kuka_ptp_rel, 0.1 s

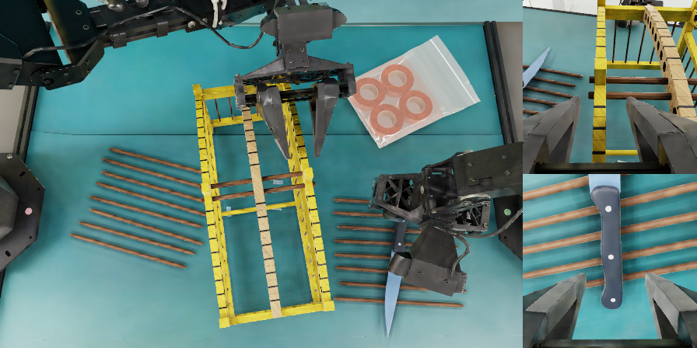R joints 2 -6 49 1 48 -75, -5 -219 56, 0 0 -100, 26 97 0, 42. L joints 28 44 -29 -66 104 109, 55 -43 190, -94 -12 -32, -14 99 5, 33. Camera -135 6 694, 29 1 -96, 0 -100 -1

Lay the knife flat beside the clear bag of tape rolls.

R: PTP_REL {A1 0.04, A2 -0.03, A3 0.10, A4 0.01, A5 -0.02, A6 0.01}
L: PTP_REL {A1 0.00, A2 0.07, A3 0.02, A4 -0.12, A5 -0.05, A6 0.14}
L: GRIP(31.6)
